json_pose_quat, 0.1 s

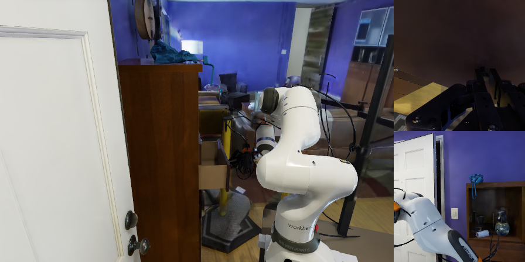R 623 313 -594, 11 90 -42, 65 26 72, 13. Camera -618 113 102, 88 29 -37, 31 -95 0
{"arm": {"position": [0.623, 0.313, -0.594], "rotation": [0.140, -0.320, -0.781, -0.518], "gripper": 0.013}}

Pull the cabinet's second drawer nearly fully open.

{"arm": {"position": [0.653, 0.262, -0.599], "rotation": [0.134, -0.325, -0.782, -0.514], "gripper": 0.000}}
